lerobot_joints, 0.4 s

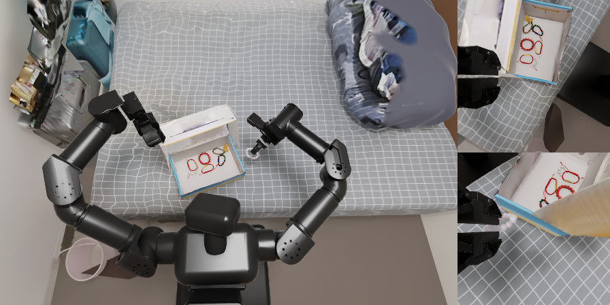R joints -104 -47 99 -93 -93 75 13, 460 -186 219, 2 27 -96, 74 -65 -17, 12. L joints -146 48 -137 -92 35 -31 -90, 423 259 425, -10 -4 -99, -49 87 2, 4. Camera 7 -39 1360, 36 -1 -93, -2 -100 0
{"right_j1.pos": -104.1, "right_j2.pos": -46.8, "right_j3.pos": 98.5, "right_j4.pos": -92.6, "right_j5.pos": -93.4, "right_j6.pos": 75.2, "right_j7.pos": 13.1, "right_grip.pos": 14, "left_j1.pos": -146.3, "left_j2.pos": 48.0, "left_j3.pos": -136.6, "left_j4.pos": -91.5, "left_j5.pos": 35.1, "left_j6.pos": -31.5, "left_j7.pos": -90.4, "left_grip.pos": 5}

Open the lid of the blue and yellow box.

{"right_j1.pos": -105.8, "right_j2.pos": -44.5, "right_j3.pos": 100.5, "right_j4.pos": -94.6, "right_j5.pos": -133.0, "right_j6.pos": 72.1, "right_j7.pos": -28.6, "right_grip.pos": 0, "left_j1.pos": -146.3, "left_j2.pos": 48.0, "left_j3.pos": -136.6, "left_j4.pos": -91.5, "left_j5.pos": 35.1, "left_j6.pos": -31.5, "left_j7.pos": -90.4, "left_grip.pos": 0}
